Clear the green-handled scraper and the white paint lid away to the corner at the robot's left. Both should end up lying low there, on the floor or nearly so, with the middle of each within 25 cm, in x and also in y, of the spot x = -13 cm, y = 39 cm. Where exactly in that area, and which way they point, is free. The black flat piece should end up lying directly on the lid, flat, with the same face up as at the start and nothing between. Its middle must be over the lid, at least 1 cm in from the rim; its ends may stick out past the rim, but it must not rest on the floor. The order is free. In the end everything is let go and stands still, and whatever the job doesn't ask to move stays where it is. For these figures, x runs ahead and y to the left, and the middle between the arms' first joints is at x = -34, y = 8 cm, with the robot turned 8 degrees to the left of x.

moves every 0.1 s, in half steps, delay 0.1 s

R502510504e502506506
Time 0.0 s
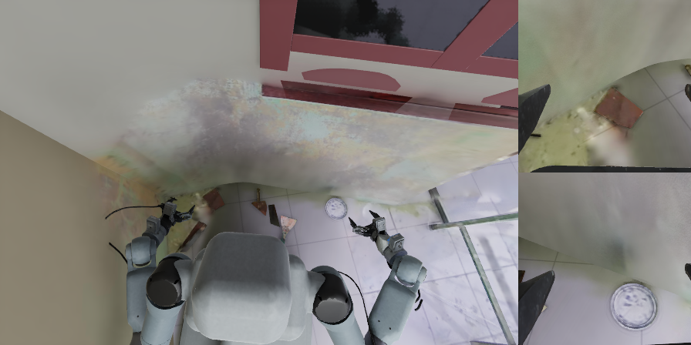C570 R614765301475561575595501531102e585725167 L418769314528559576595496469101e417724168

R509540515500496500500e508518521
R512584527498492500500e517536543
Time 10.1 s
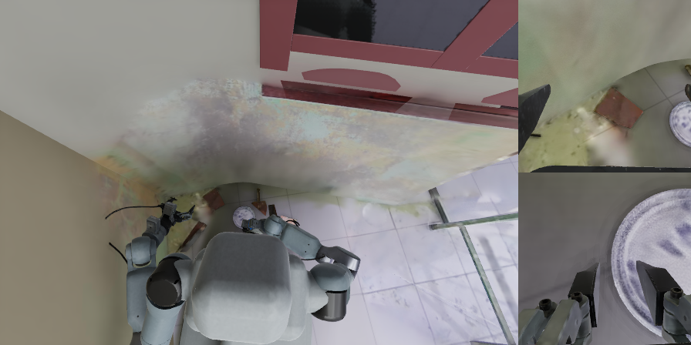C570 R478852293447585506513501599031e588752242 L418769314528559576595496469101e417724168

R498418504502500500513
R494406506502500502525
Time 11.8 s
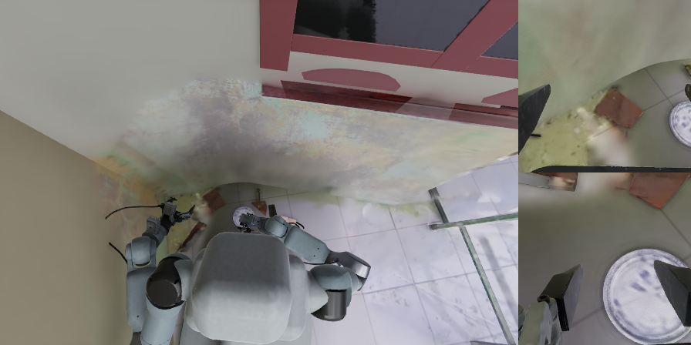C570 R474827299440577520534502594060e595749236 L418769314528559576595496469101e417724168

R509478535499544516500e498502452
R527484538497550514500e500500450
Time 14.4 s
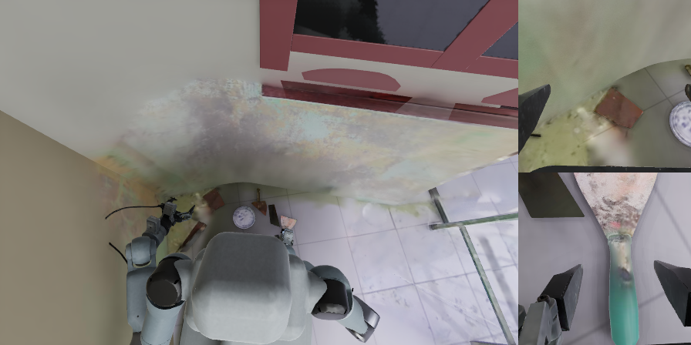C570 R538847280508594532596501472060e593744198 L418769314528559576595496469101e417724168

R504544496
R500544498
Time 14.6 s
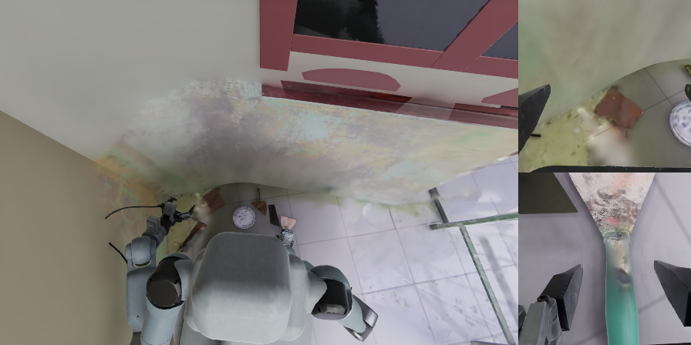C570 R538850280509594532596501471060e592744198 L418769314528559576595496469101e417724168

R500526498500498500460
R500510498500498500460
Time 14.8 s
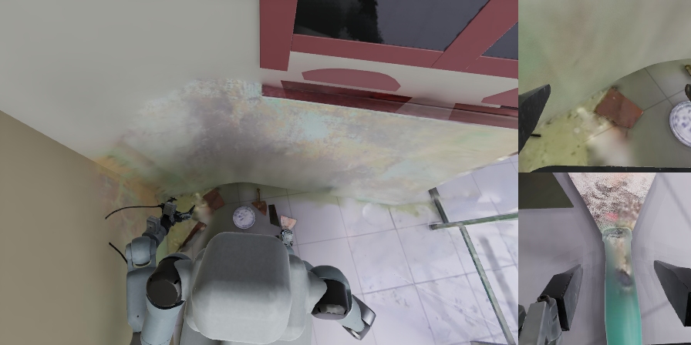C570 R538854280509595531596501471050e591745199 L418769314528559576595496469101e417724168

R500502500500500500460
R500502500500500500469
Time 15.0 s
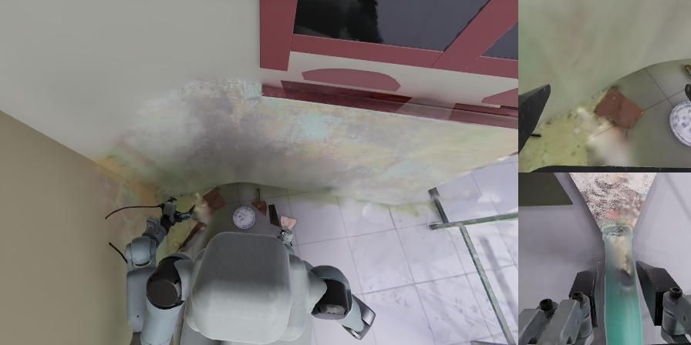C570 R538854280509595531596501471029e591745199 L418769314528559576595496469101e417724168

R500502500500500500474
R500502500500500500474
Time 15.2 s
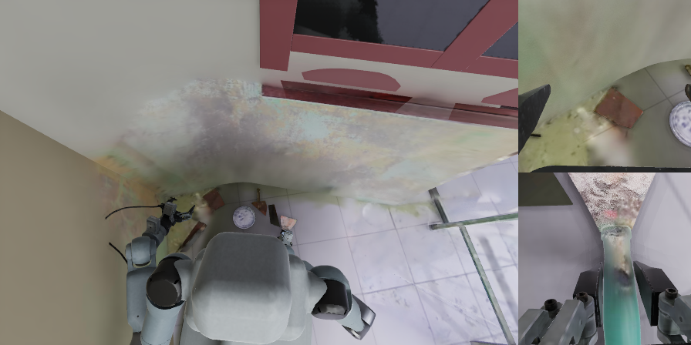C570 R538854280509595531596501471027e591745199 L418769314528559576595496469101e417724168

R500502500500500500474
R500474500
R500448500
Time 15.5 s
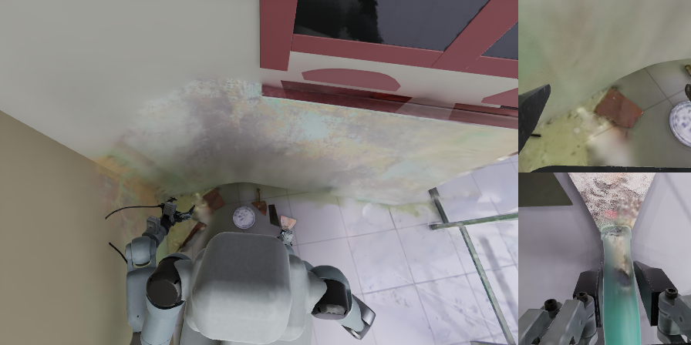C570 R539854279509595531596500471027e591745199 L418769314528559576595496469101e417724168

R498428504
R496426506
